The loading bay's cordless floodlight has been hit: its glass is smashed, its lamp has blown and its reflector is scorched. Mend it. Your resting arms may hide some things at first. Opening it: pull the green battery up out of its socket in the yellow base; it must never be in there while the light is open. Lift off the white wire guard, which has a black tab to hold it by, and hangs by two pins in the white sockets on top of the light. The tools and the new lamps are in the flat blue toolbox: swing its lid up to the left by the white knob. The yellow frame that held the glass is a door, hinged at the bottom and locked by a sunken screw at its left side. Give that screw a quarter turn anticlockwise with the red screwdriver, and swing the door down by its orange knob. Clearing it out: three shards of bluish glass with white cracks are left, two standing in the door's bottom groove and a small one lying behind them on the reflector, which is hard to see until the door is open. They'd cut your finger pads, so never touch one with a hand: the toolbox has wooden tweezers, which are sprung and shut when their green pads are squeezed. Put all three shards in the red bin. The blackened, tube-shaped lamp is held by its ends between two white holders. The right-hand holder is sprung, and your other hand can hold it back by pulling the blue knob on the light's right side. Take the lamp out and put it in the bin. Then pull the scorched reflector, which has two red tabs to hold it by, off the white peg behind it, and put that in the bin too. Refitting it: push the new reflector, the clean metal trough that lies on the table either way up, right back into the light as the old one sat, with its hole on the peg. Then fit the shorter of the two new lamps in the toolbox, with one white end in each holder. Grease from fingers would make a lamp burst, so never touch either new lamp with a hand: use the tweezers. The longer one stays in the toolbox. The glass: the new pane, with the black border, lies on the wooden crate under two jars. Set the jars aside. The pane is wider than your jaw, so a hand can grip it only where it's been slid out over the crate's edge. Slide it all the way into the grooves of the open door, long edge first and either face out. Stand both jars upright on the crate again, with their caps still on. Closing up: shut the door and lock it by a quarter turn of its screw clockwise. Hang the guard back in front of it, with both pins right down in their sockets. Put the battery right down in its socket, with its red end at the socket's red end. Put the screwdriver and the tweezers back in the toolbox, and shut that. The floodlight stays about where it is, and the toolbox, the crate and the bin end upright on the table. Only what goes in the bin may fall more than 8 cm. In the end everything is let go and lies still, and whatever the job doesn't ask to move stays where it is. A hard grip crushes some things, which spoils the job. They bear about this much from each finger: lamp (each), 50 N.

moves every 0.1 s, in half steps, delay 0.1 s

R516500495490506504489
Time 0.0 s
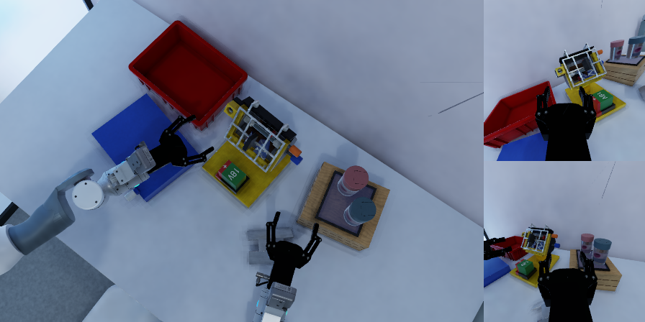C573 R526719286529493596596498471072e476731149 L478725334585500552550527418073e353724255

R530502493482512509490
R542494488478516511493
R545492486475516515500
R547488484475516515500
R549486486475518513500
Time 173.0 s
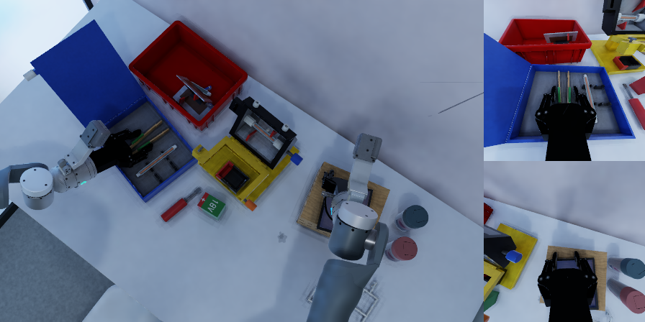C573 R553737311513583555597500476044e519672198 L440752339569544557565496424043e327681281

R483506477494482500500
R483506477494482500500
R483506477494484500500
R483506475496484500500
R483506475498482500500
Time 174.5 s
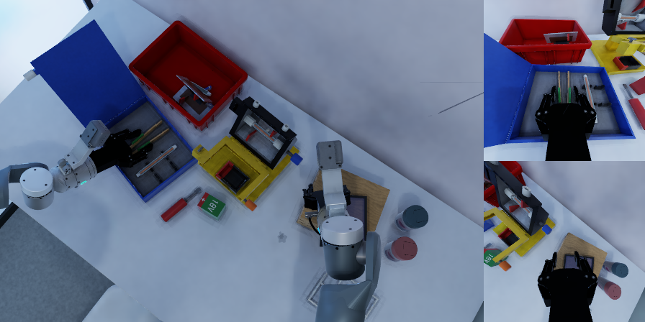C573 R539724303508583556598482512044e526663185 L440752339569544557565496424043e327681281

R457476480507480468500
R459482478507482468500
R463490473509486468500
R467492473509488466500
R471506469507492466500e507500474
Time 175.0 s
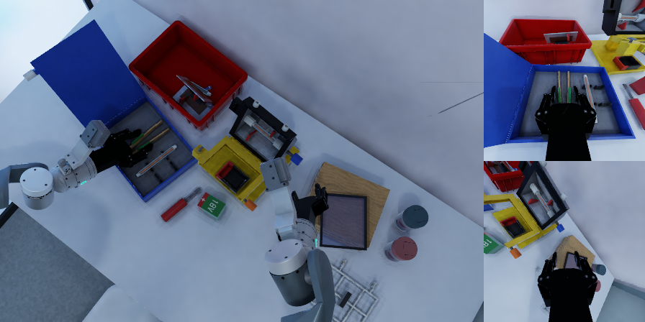C573 R530718298525573564584451523044e529662177 L440752339569544557565496424043e326681281

R473512469509494466500e505506478
R479514469509496466500 L496472496
R483520467509498466500 L492442492
R487528467507500468500 L509434476
R491532466505502470500 L526446459504500500500
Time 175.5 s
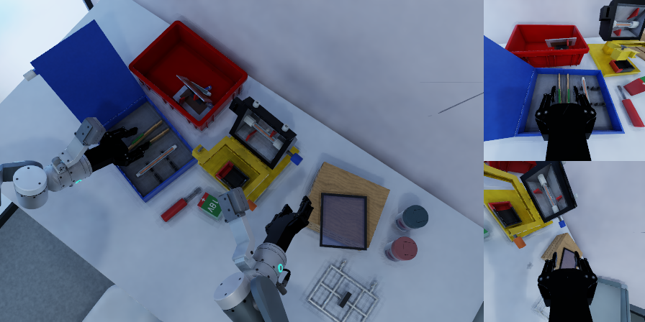C573 R527720292545555571563425518044e529665173 L439744338569544558565497424043e325679281

R493524474503502480500 L528468459
R493526478501502482500 L532486455
R499520478503504478500e496514508 L540498444502502498500
R495530474503502478500e496514510 L547502432
R499526476503504478500 L539506426500502498500
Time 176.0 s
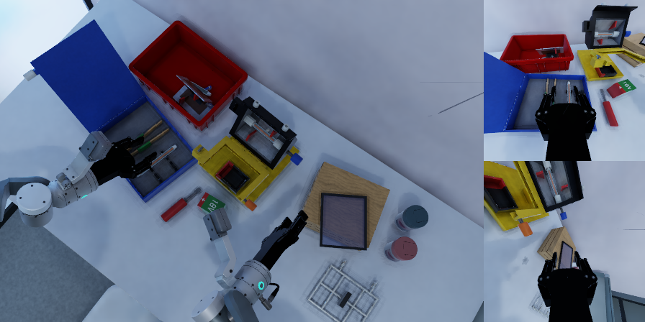C573 R527724286557540572546412512044e529672173 L447740327569542559566498425043e326680281

R501530474503506478500 L535502423502502498500
R501532474501506478500 L533504421502502498500e518538495
R503534472501506478500 L525504421502502496500e514540491
R507532474501506476500e490536506 L519508419502502496500
R507536472499506478500e488538504 L517510421
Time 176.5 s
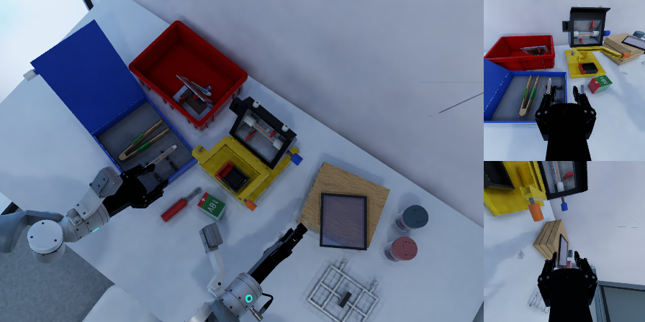C573 R528729280568523569526404506044e527680174 L453739310570538561566500425043e331688281

R503524482498504488500 L512508447
R503522484500504490500 L506510458500502498500
R507516486501506486500 L502514460
R505524482500506488500 L504520452500502498500
R503518486500504490500 L504514462
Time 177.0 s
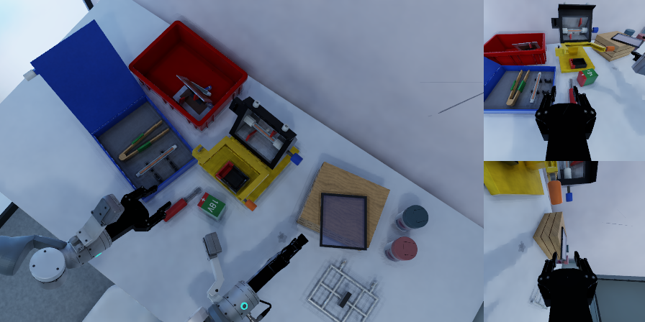C573 R530733276573514567514401505044e525687174 L455741300571535561566500425043e333693280

R504514488500504492500e487538483 L501514468
R502510494e489534480 L501508480
R504516490498504498500 L501506484500500498500
R506510490498502494500 L501506484
R504508492500502494500 L499514480
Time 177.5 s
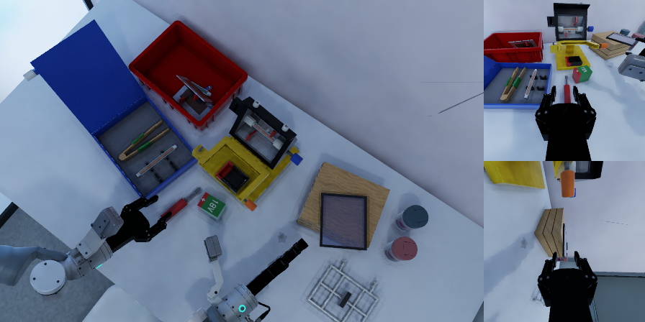C573 R531735275575510565509400505044e522693172 L455743296571535562566499425043e335696279

R504510492500502494500e487530483 L499512482502502500500
R502510492500502494500e485534479 L499512482
R504516488 L499512486
R504510492 L500506490e498510490
R502502498 L500502494e496508492
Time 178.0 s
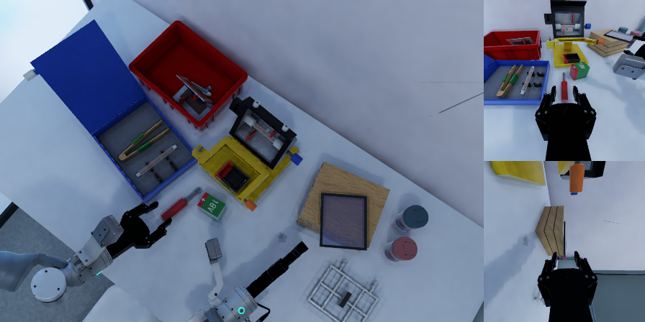C573 R531736273576507565505400504044e520697170 L455745293571534561565500424043e335697278

L500502496
L502500496
L502500496
hold
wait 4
R500500498500500500479 L500500500500500500492
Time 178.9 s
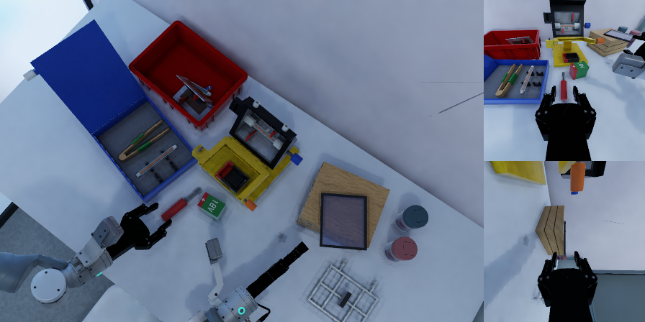C573 R531736273576507564505400504044e520698170 L455745293571534561565500424043e335698277

R500500498500500500479 L500500500500500500492
R500500500500500500486 L500500500500500500495
hold
hold
hold
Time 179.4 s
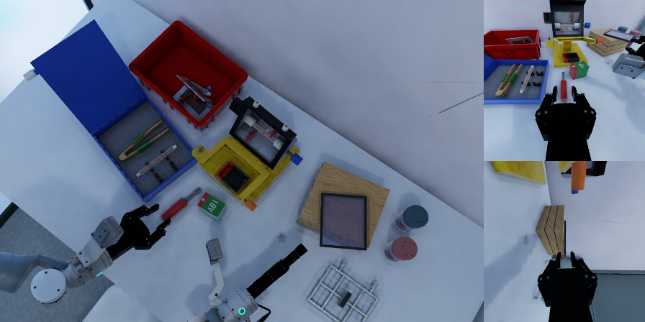C573 R531736273576507564505400504025e521697170 L455745293571534561565500424036e335698277

hold
R520500505500504500500
R542502510500508500500
R545498518
R537498523
R527498521e498500504 L504516504
R523498517e498506500 L506528508
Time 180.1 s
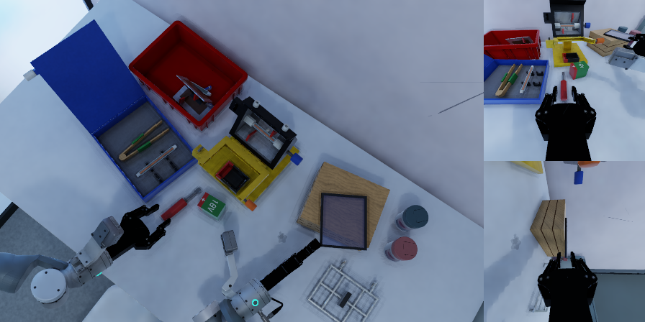C573 R540737277578506562505400504025e521696172 L455746293572534561565500424036e335698277

R516504509 L504532510
R510502508 L504526506
R508498510 L504522504
R510500510 L504518502
R508500510 L502518504
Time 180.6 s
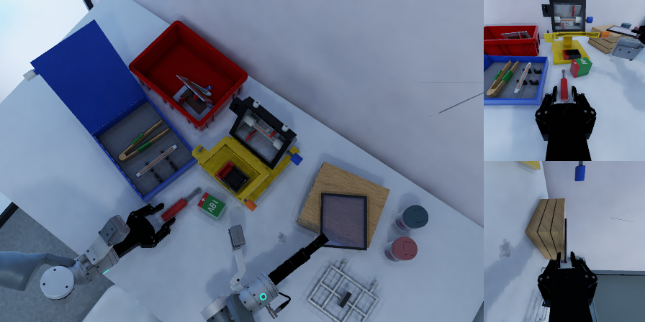C573 R543737279579507561506400504025e521696173 L456751294571534561565500424036e337701277

R508498508 L502518504
R508498510 L502518504
R508498508 L502514502
R502498506 L500510500
R500500502 L500506500e498508492
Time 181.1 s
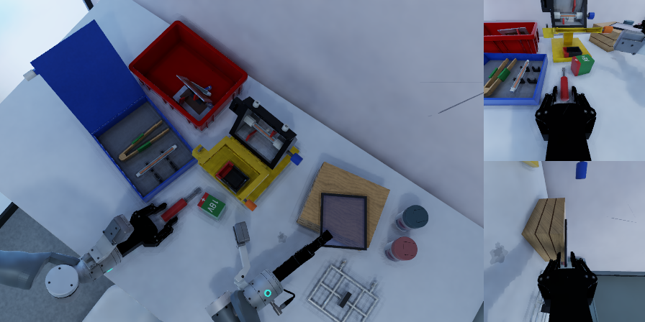C573 R545737280579507561505400504025e521695174 L457754295571534561565500424036e338702276

hold
L498504502
hold
hold
hold
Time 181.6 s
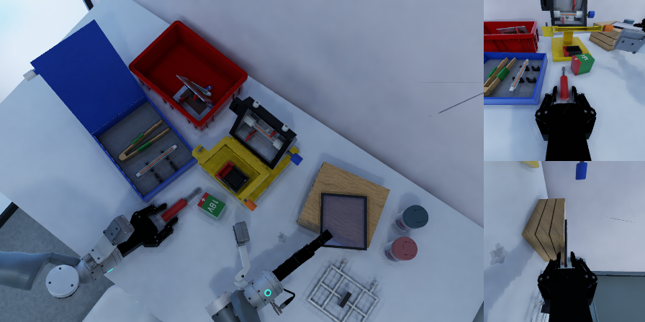C573 R545738281579507561505400504025e521695174 L457755295571534561565500424036e338703275

hold
R500498502500500500475 L498500500500498500463
R500498502500500500476 L498500500500498500463
R500498500500500500486 L500500498500500500476
R500504498498500502494 L500500498500500500481
R500504500498500502494 L500500500500500500481
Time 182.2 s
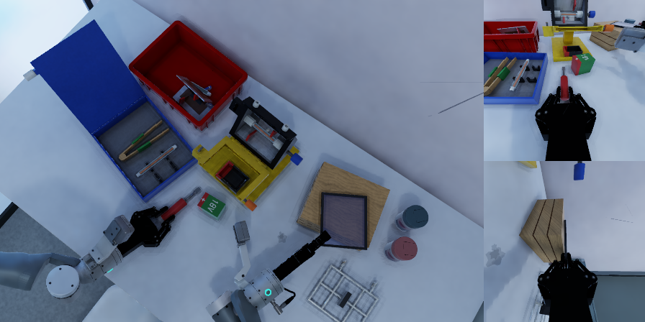C573 R545737281579506562505400504006e521695174 L457755295571534562565500424020e338702276

R500504500500500502494 L500500500500500500481
R498486498 L500480500
R498466496 L500462500
R492438488 L500440504
R487416481 L500432504
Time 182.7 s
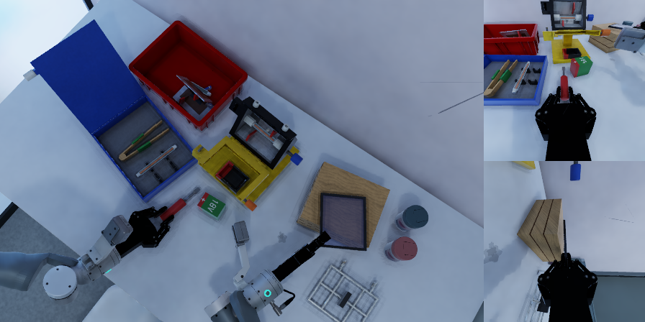C573 R544733279579509561507400506006e522692173 L457749294571535561565500424020e337701276

R492434490 L500452504
R500462502504500496495 L502480504
R502484502
R500482506504498494495
R500484504
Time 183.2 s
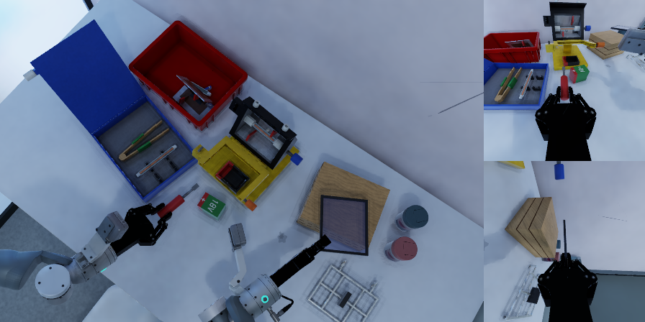C573 R543726277579509561507400506006e525688171 L457743295571534561565500424020e336699277

R502486504
R502490502
R502492502
R502496500
hold
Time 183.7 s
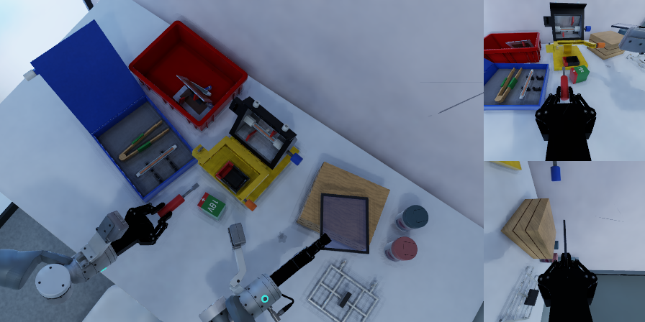C573 R543724278579507562505400504006e525688171 L457743295571534561565500424020e335698277

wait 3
L496488500490496494490
L494478500479494487490
L496464500473494481490
L496464500469494481490
L496460504469492479490
